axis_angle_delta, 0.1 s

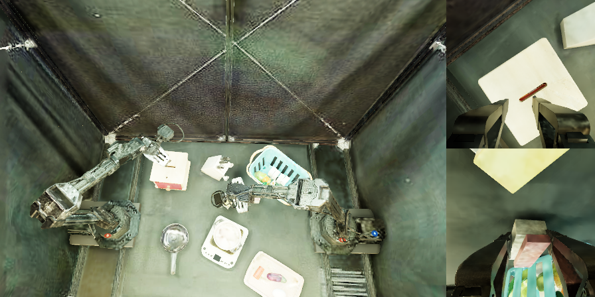R 134 -97 21, 10 -34 -93, 98 19 4, 38. L 256 273 183, 22 -16 -96, -61 -80 0, 29. Camera -210 6 1259, 43 1 -90, 3 -100 0

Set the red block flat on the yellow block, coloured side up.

right position: 0.1 0.1 0.2; rotation: -0.95 -0.16 0.27 0.1; gripper: 0.0
left position: 0.0 0.0 0.0; gripper: 3.0
